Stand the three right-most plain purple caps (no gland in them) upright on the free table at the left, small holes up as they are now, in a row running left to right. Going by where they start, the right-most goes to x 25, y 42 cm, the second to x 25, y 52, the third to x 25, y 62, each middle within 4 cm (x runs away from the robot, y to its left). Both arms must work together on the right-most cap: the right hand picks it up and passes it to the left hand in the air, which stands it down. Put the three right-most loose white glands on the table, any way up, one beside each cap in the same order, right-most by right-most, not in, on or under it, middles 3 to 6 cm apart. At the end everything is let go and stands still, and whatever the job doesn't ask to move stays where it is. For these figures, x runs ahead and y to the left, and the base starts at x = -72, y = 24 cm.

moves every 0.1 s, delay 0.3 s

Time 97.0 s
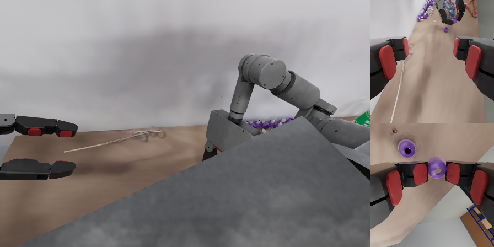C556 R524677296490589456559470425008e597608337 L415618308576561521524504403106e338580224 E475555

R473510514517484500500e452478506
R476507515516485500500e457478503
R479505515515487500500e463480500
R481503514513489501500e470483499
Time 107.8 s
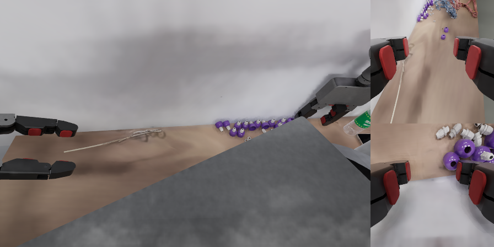C556 R659686378500600510401499511106e665548304 L415618308576561521524504403106e338580224 E475555

R513500497500504500500
R512500497500503500500
R511500496500503500500
R508500497
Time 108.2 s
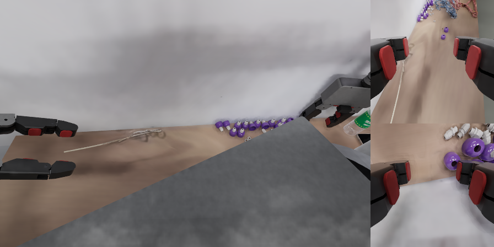C556 R664686376501600510401499516106e665547304 L415618308576561521524504403106e338580224 E475555

R507500498500502500500
R508500498500503500500
R508500498
R501501498
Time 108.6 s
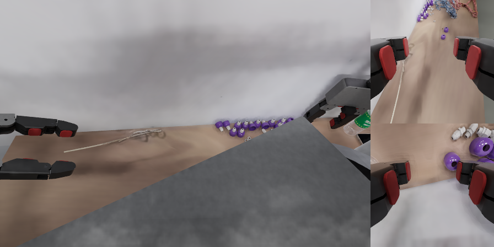C556 R668686375501600510402499520106e665545303 L415618308576561521524504403106e338580224 E475555

R495502499499501501500
R494502499498501501500
R494502499
R496502500
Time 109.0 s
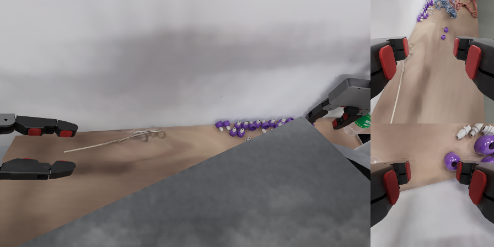C556 R670686374502600509402500522106e665545303 L415618308576561521524504403106e338580224 E475555

R497503500499500500500
R497503499498500500500
R495504499
R497503499499499500500
